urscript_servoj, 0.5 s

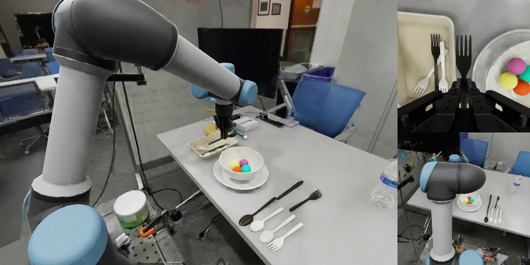R joints -167 -62 93 -121 -90 14, 584 274 127, 0 0 -100, -1 -100 0, 7. Camera 94 -324 575, 45 75 -49, 84 -54 -5
servoj([-2.9109, -1.0898, 1.6309, -2.1054, -1.5726, 0.2369])
rq_move(233)

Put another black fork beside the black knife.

servoj([-3.1455, -1.1295, 1.6934, -2.1283, -1.5742, 0.0013])
rq_move(255)
